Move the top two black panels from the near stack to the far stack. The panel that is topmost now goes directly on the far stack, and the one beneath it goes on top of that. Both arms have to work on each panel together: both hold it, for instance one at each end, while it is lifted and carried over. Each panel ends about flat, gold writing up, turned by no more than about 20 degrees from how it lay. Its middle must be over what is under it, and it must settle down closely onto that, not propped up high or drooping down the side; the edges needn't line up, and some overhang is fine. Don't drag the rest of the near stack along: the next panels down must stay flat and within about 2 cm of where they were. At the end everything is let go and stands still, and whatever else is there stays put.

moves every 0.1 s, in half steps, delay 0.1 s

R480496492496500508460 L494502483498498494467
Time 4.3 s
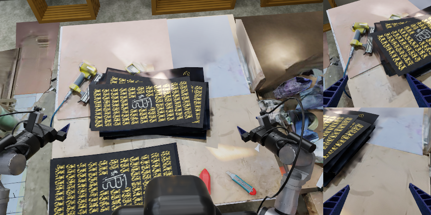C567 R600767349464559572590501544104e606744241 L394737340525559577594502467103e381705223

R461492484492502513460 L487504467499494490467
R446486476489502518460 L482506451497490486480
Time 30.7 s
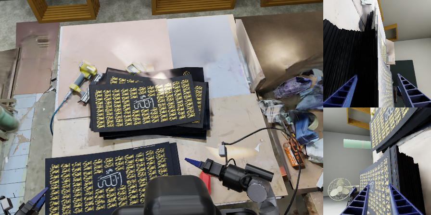C567 R526753302417531548535594500035e604739210 L386762274548518586522403508071e405730191

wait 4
R501512489500508506500 L496500501500500500460
R501524478502516512500 L494500500500500500460
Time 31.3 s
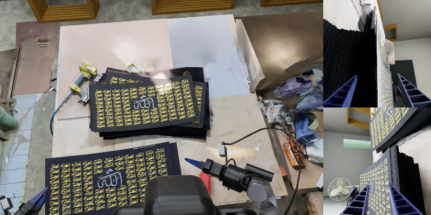C567 R526754302418529549534594500035e603739208 L386762274549518585522403508064e405730191

R499538466501522516500 L496500499500500500460
R499544465500526519500 L500500500500500500462
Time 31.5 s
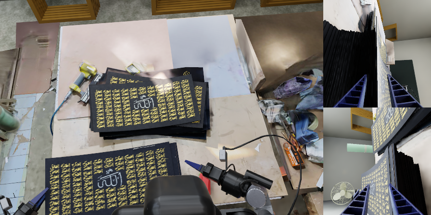C567 R526756300420524554529596500035e596739200 L385762274549518585522403508031e405730191

R494550468499528522500 L500500500500500500475
R489552472499528522500 L500500500500500500493
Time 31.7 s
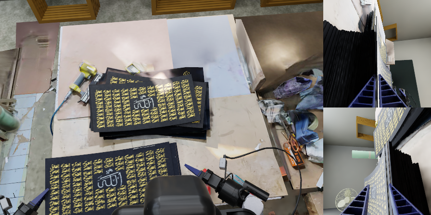C567 R526760296424518562522597499035e585738191 L385762274549518585522403508005e405730191

R492534484498516513500 L504480501500498506500
R497514492497504505500e511488494 L509458501500498513500
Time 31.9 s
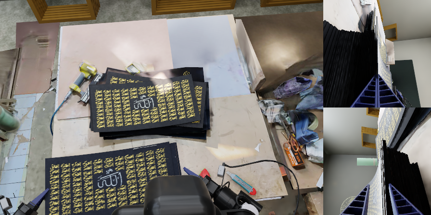C567 R525765294428513569516599498035e577737185 L385762274548519586523403508002e405729191

Re532488502 L528458501499500511500e521468455
R497506497 L544470504499502509498e525474460
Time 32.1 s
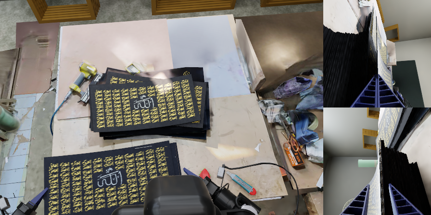C567 R525765294429512570514599498035e577736185 L386757275547521586527404508002e407727187

R497504499 L545482502
L537488502
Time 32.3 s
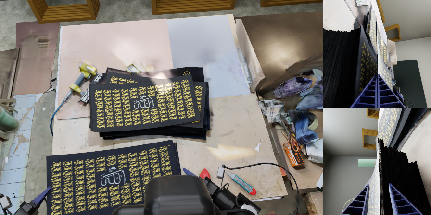C567 R524765294429512569514599497035e578736185 L391754275546522586529405509002e409725183

L528494503
Re522492501 L524496502499500503498
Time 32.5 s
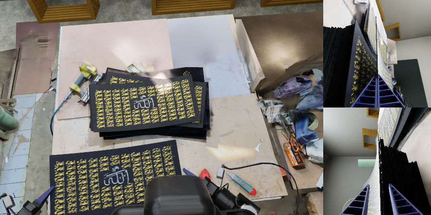C567 R524765294429512569514599497035e579736185 L394753276547522586529405509002e411724181

Re522492501 L519498500
L516498499
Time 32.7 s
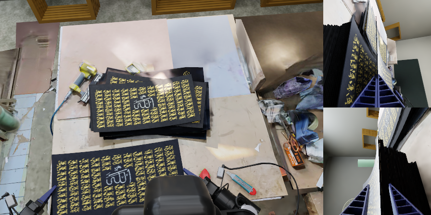C567 R524766294429512569514599497035e580735185 L396752276546523586530405509002e413724180

L515500499
L513500500
